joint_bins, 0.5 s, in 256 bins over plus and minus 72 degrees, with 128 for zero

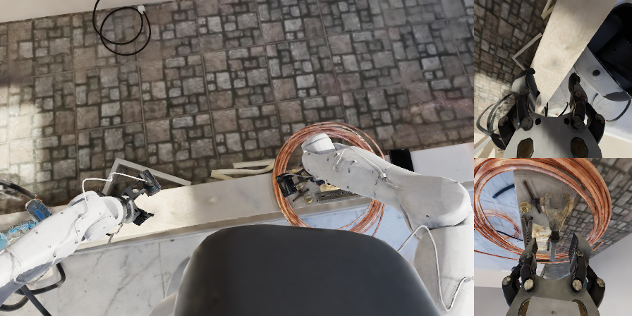R joints -12 -67 -34 -64 -61 -41 29, 415 -204 98, 3 -9 -100, 90 45 -1, 65. L joints 71 -25 -30 -99 46 -9 -32, 274 317 131, 20 -23 -95, -74 -67 0, 60. Camera 176 25 1194, 24 1 -97, 5 -100 0

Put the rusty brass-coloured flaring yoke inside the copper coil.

150 159 132 104 128 112 113 162 128 128 128 128 128 128 128 128
